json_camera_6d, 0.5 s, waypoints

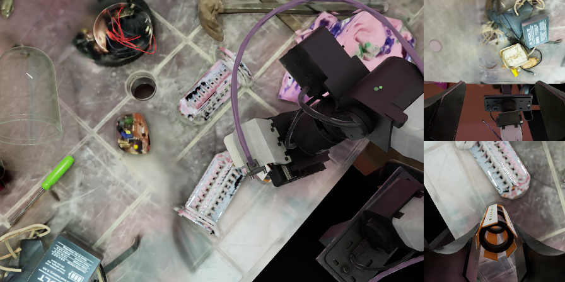R 92 29 688, -56 42 71, -40 -89 22, 38. L -277 221 410, -31 -7 95, 72 -67 18, 87. Camera 764, 0 -26 -96
{"right": {"position": [0.092, 0.029, 0.688], "rotation": [-0.726, 0.161, -0.669, -0.398, -0.891, 0.218], "gripper": 0.038}, "left": {"position": [-0.277, 0.221, 0.410], "rotation": [-0.624, -0.737, -0.260, 0.717, -0.672, 0.185], "gripper": 0.087}}

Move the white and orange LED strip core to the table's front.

{"right": {"position": [0.092, 0.038, 0.701], "rotation": [-0.722, 0.140, -0.678, -0.400, -0.883, 0.244], "gripper": 0.000}, "left": {"position": [-0.277, 0.221, 0.410], "rotation": [-0.624, -0.737, -0.260, 0.717, -0.672, 0.185], "gripper": 0.087}}
